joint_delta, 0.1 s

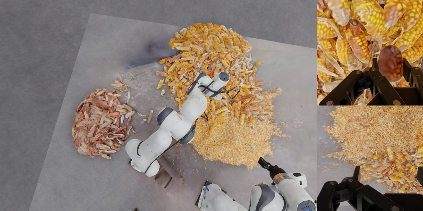R joints -2 -62 -7 -160 -3 125 -8, 348 -352 383, 45 0 -89, -1 100 0, 88. L joints -18 38 3 -89 1 129 -29, 691 116 110, 5 2 -100, -21 98 1, 40. Camera 136 268 1374, 19 11 -98, 50 -87 0

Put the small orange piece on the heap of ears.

L505517490511485504506460
